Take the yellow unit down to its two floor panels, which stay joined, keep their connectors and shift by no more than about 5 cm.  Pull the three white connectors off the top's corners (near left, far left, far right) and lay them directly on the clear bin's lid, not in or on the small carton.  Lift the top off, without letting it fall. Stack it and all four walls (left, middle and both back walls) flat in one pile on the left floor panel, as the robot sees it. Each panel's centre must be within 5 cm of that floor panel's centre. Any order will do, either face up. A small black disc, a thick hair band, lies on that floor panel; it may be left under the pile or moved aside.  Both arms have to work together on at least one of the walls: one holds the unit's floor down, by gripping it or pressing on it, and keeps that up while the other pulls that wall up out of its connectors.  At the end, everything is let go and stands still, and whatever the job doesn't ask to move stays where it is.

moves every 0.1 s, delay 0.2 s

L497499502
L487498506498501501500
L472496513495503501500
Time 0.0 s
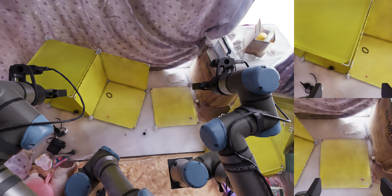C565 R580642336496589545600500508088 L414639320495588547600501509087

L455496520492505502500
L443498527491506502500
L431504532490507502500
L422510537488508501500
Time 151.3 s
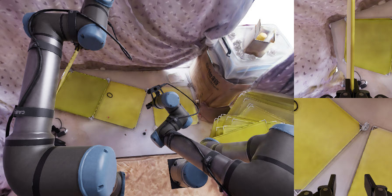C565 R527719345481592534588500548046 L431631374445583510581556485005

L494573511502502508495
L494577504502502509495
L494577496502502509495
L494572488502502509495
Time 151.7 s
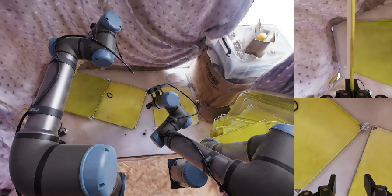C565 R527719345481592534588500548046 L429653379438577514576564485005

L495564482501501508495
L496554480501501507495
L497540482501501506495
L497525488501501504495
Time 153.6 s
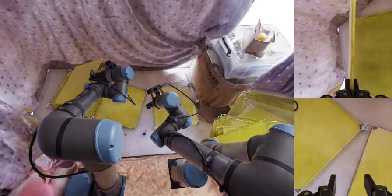C565 R527719345481592534588500548046 L425702377419554522552584488005

L499543491503500513495
L499539486503500513495
L500534482502500511495
L500528481501500510495
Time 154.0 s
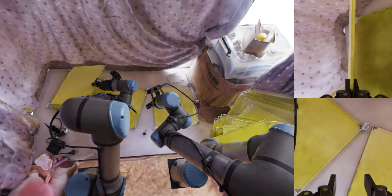C565 R527719345481592534588500548046 L424718376411538525537593491005

L500521484501499507495
L500513489501499505495
L500506495
L500502498
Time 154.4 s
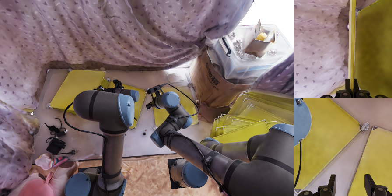C565 R527719345481592534588500548046 L424727370407527525526596493005

hold
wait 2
L497504503
L493509505
L491512508
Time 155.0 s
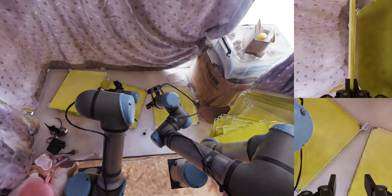C565 R527719345481592534588500548046 L424728369407525525525597494005

L492510506
L494510506500500500514
L494512505500500499500
L494514506499500498500
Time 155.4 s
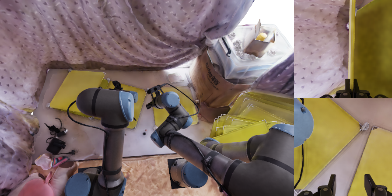C565 R527719345481592534588500548046 L421732371407525525524597493005

L495512505499500497492
L498513503498500494504
L501515501498500491500
L501512500498500492512
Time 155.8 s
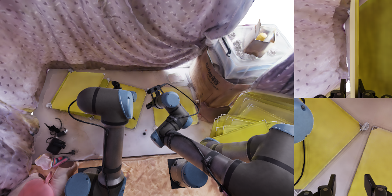C565 R527719345481592534588500548046 L420736373407528525527596492013

L501512500499500492514
L501513500498500491512
L502511499498500491513
L503511500498500491513
